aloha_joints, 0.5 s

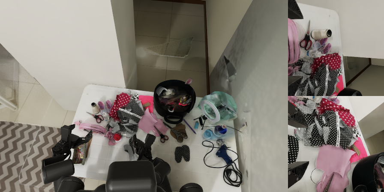R joints 22 -1 26 -134 -43 45 -51, 358 -15 124, 70 16 -69, -13 -93 -35, 72. L joints 21 13 27 -154 -7 72 -48, 378 328 234, 79 -22 -57, -27 -96 -1, 108. Camera 55 -46 1269, 47 2 -88, 5 -100 0
[0.368, 0.221, 0.474, -2.681, -0.115, 1.259, -0.844, 1.00, 0.377, -0.013, 0.451, -2.346, -0.752, 0.790, -0.887, 0.67]

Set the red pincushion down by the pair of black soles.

[0.368, 0.221, 0.474, -2.681, -0.115, 1.259, -0.844, 1.00, 0.103, -0.010, 0.682, -2.069, -1.090, 0.514, -1.255, 0.66]
